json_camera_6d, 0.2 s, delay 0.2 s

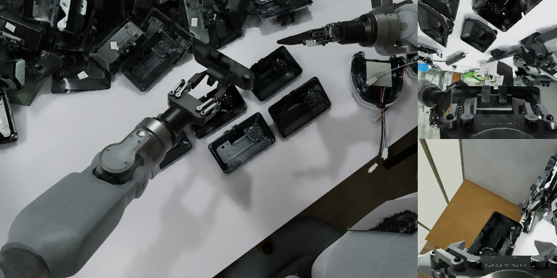R 160 -211 842, -98 14 -13, -15 -14 98, 102. L 17 -126 842, 58 -63 51, -81 -53 27, 52. Camera 947, 0 -32 -95
{"right": {"position": [0.160, -0.211, 0.842], "rotation": [-0.114, -0.980, -0.162, -0.152, -0.144, 0.978], "gripper": 0.102}, "left": {"position": [0.017, -0.126, 0.842], "rotation": [-0.100, 0.563, 0.820, -0.805, -0.530, 0.266], "gripper": 0.052}}

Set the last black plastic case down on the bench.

{"right": {"position": [0.135, -0.208, 0.837], "rotation": [-0.119, -0.989, -0.093, -0.189, -0.070, 0.979], "gripper": 0.102}, "left": {"position": [0.069, -0.174, 0.845], "rotation": [-0.372, 0.174, 0.912, -0.701, -0.696, -0.153], "gripper": 0.018}}
